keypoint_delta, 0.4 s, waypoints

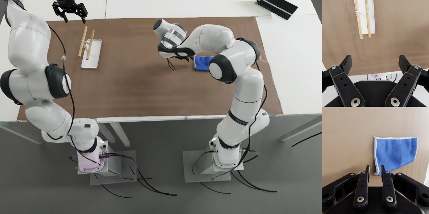R 186 1108 833, 59 80 -5, 80 -60 -4, 27. L -430 790 818, 1 100 -5, 100 -2 -8, 89. Camera 1167, 0 91 40, 100 0 0

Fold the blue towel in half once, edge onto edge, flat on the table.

R533526505503499504508492503
